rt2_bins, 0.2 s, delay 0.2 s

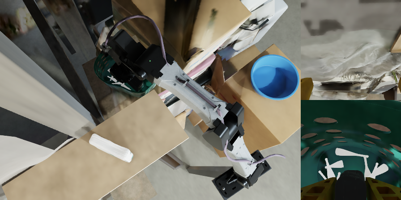R 518 -126 66, 44 22 -87, 32 -95 -8, 31. L 192 362 191, 84 2 -54, 3 -100 0, 94. Camera 204 -45 859, 21 -13 -97, -53 -85 0

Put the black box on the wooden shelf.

0 131 130 148 131 111 125 189 128 128 128 128 128 128 0
